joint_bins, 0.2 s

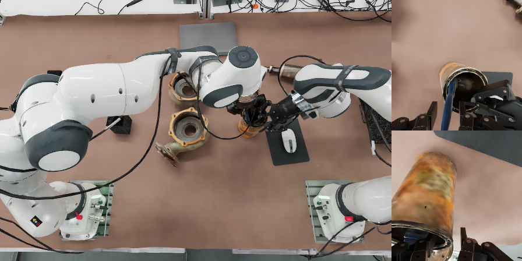R joints 15 -6 17 -154 68 132 39, 284 -205 141, -24 63 -74, -91 -42 -6, 39. L joints -44 31 -23 -91 8 130 -81, 314 -142 214, 1 -21 -98, 19 -96 21, 35. Camera -40 36 1035, 32 2 -95, 0 -100 -2

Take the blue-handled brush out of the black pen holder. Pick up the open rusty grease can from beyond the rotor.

126 116 126 126 121 120 136 113 130 122 127 128 126 122 129 101
